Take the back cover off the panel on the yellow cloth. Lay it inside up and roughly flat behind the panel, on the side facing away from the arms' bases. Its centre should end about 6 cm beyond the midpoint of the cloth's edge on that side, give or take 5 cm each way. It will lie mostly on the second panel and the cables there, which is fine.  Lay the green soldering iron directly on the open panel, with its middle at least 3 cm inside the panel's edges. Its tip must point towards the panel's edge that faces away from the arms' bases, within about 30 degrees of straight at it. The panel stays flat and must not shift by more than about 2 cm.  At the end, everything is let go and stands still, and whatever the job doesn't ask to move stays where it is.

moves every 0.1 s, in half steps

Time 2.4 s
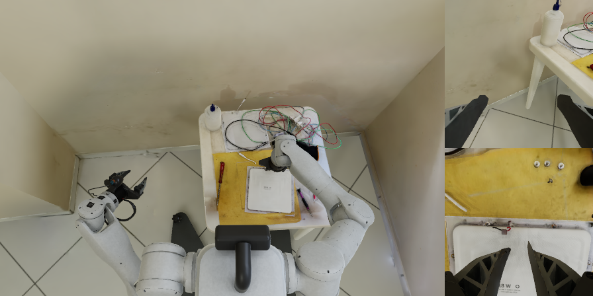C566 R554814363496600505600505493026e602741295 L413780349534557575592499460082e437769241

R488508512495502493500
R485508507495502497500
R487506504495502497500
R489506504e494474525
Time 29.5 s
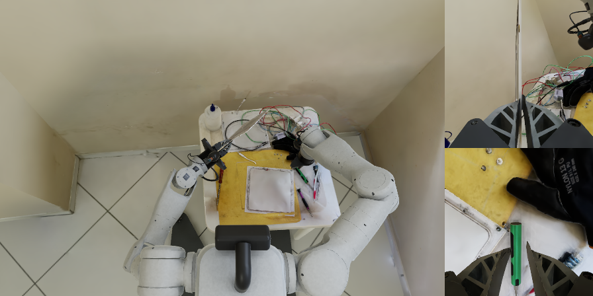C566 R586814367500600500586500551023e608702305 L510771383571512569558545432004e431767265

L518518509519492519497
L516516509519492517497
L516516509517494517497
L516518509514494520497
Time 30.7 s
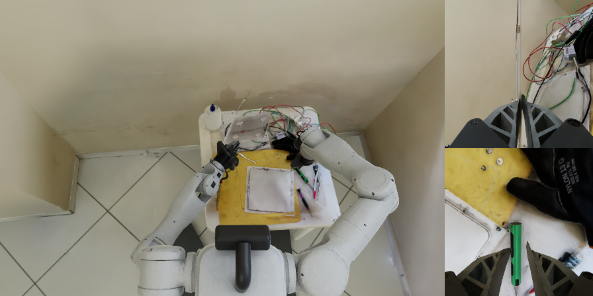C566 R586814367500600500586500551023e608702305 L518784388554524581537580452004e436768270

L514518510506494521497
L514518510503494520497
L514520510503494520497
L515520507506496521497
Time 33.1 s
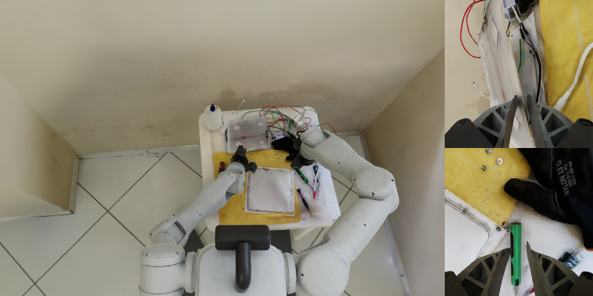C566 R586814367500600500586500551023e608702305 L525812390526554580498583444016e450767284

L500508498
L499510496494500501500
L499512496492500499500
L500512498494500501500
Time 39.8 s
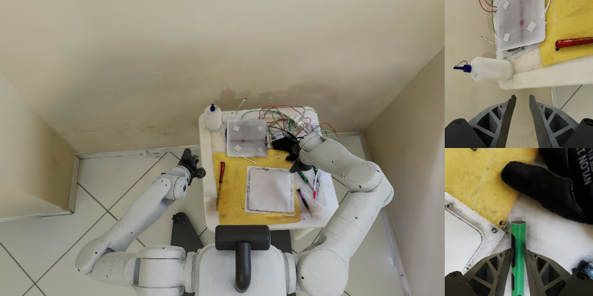C566 R587823365500600500586500551016e602700310 L473778366526568569497572431020e402744263

R491474516
R490454512
R489450504500488500490e494454501
R485458494500478500490e490450502
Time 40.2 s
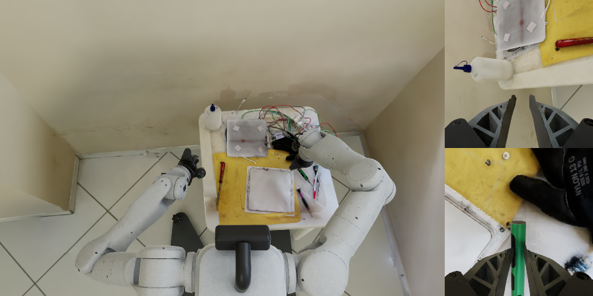C566 R584816365500600499583500555016e602695310 L473778366526568569497572431020e402744263

R485470486502468500490
R485478482502462500490
R482484477500460500490
R480482479500460500490
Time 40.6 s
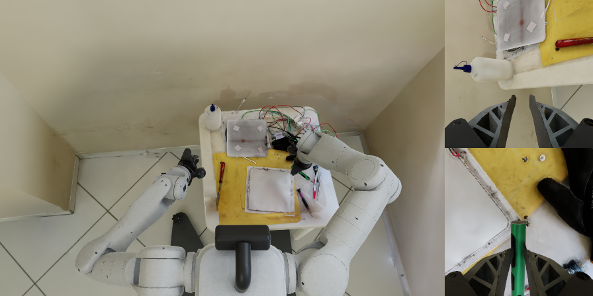C566 R582812361500600500565500576016e601689309 L473778366526568569497572431020e402744263

R478482479500460502490
R480484479500460502490
R480486479500462500490
R478486479500462500490
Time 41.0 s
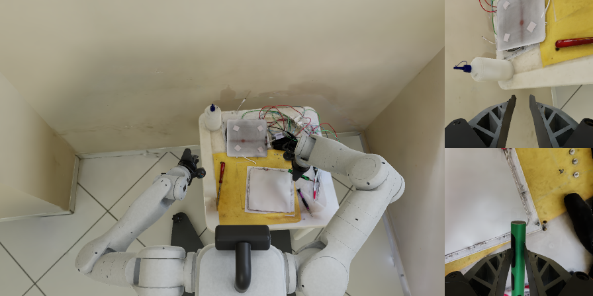C566 R578809357500600500541500591016e600684309 L473778366526568569497572431020e402744263

R478488479500460500490
R480490479500460500490
R478492479500460500490
R476494480500460500490
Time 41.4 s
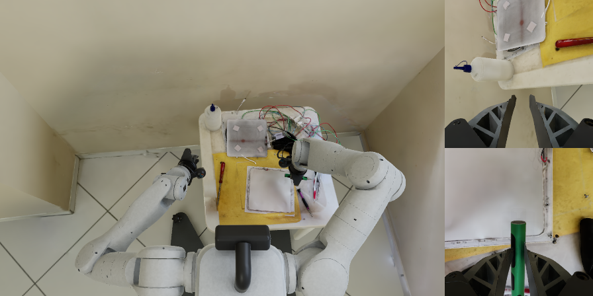C566 R574808352500600500514500599016e598680309 L473778366526568569497572431020e402744263

R476496480500460500490
R477498482500460500490
R477500482500460500490
R476500480500460500490
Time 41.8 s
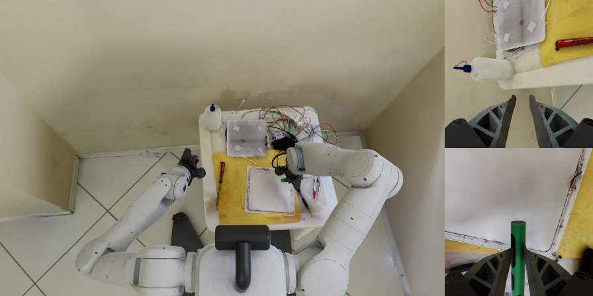C566 R569808348500600500484500599016e594677310 L473778366526568569497572431020e402744263

R476502480500462500490
R477502482502462500490
R477504482500460500490
R477504482500460500490
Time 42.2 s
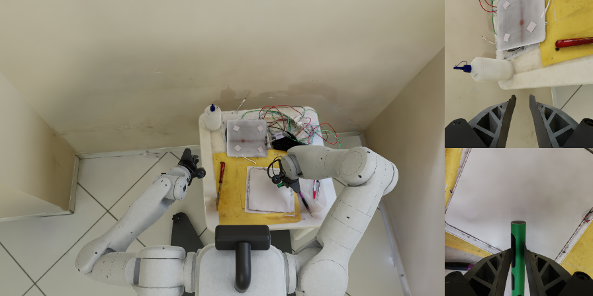C566 R565809344500600500457500590016e591676311 L473778366526568569497572431020e402744263

R477506482500460500490
R476506480500460500490
R477508482500460500490
R479510481500460500490
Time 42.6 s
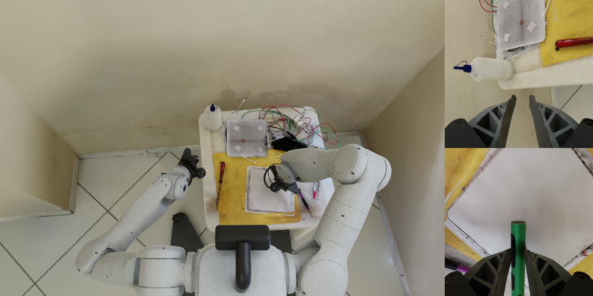C566 R561811341500600500433500574016e586675313 L473778366526568569497572431020e402744263

R478512479500462500490
R478514477498462500490
R476514478498460500490
R478514479500460500490
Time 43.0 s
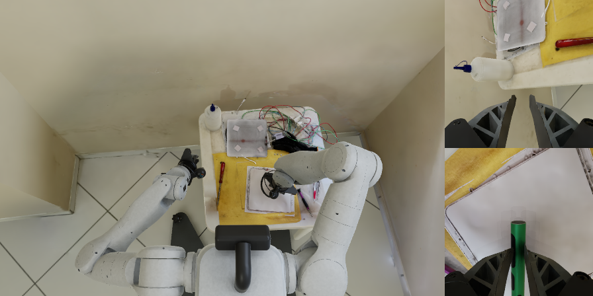C566 R556814337500600501415500552016e581675315 L473778366526568569497572431020e402744263

R478514477498460500490
R478514477498460500490
R479514481500464500490
R483514483500470500490
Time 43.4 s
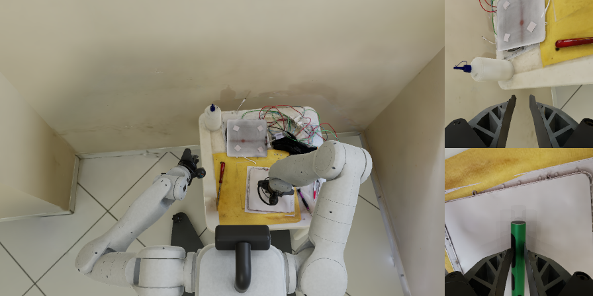C566 R552816334500600501404500527016e576676317 L473778366526568569497572431020e402744263

R490510488498480500490
R494510491498486500490
R495510497500486500490
R495512497500488500490
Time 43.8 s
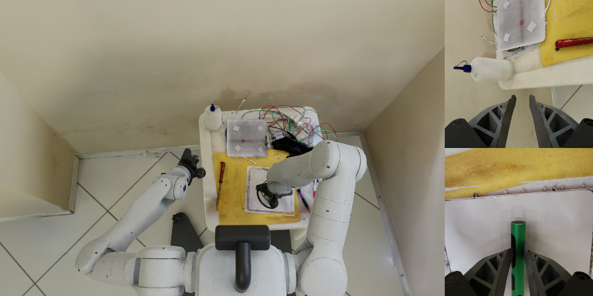C566 R551818332500600500402500517016e574677318 L473778366526568569497572431020e402744263

R498506498500494500490
R500506500500494500490
R498508502500492500490
R498510500500492500490
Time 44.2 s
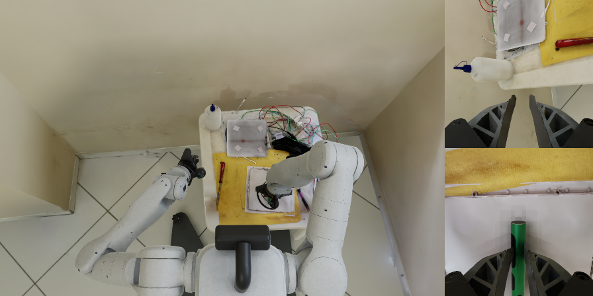C566 R551820332500600500401500512016e572678319 L473778366526568569497572431020e402744263

R498510500500494500490
R500506500
hold
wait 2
R500500502500500500514
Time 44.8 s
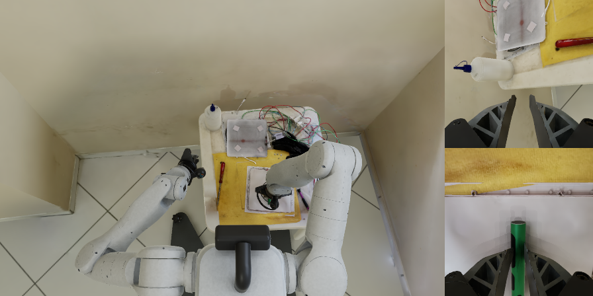C566 R551821332500600500400500510016e572679320 L473778366526568569497572431020e402744263

R500500502500500500514
R500500500500500500511
hold
hold
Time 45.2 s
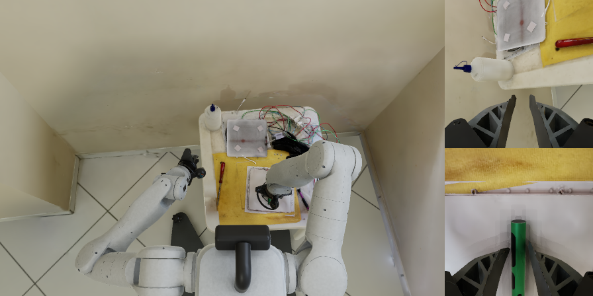C566 R551821332500600500400500510028e572678319 L473778366526568569497572431020e402744263

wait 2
R502462500
R506422499
R534412510
R561424510
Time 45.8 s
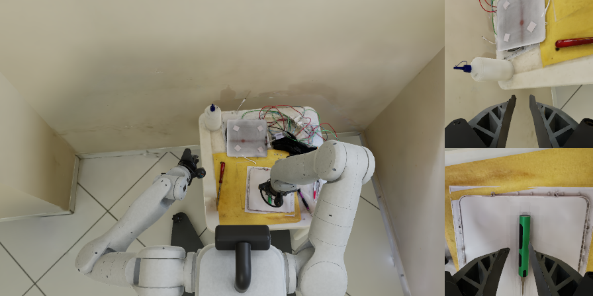C566 R555808332500600499400500509028e575668313 L473778366526568569497572431020e402744263

R579432509
R581434509
R583436510
R581436511
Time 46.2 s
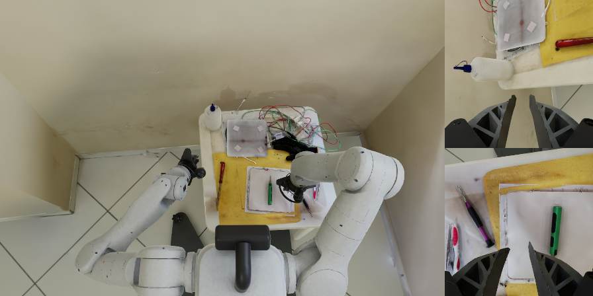C566 R571796332500600499400500509028e583657303 L473778366526568569497572431020e402744263

R581436511
R583436510
R550460510
R518484509
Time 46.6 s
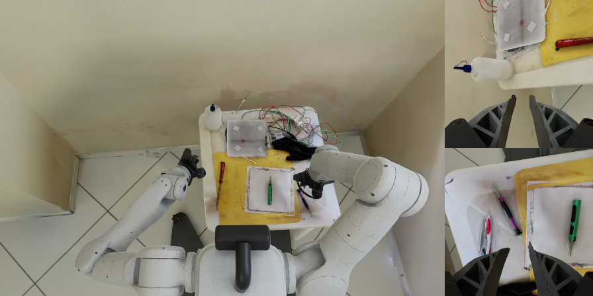C566 R584786333500600499400500509028e589652294 L473778366526568569497572431020e402744263

hold
hold
hold
hold
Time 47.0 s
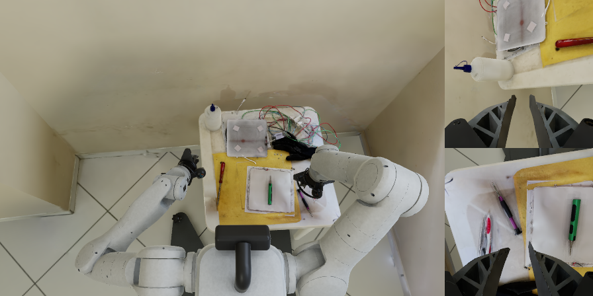C566 R584786334500600500400500509028e589652294 L473778366526568569497572431020e402744263

hold
hold
hold
hold
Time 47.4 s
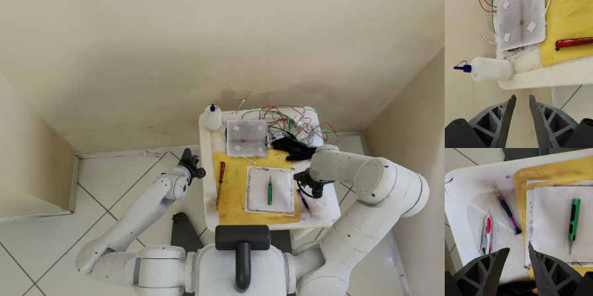C566 R584786334500600500400500510028e589652294 L473778366526568569497572431020e402744263

hold
hold
hold
hold
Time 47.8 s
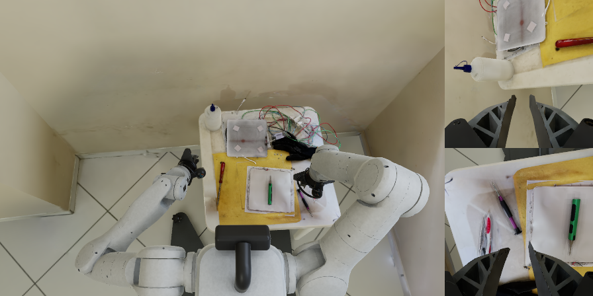C566 R584786334500600500400500510028e589652294 L473778366526568569497572431020e402744263

done
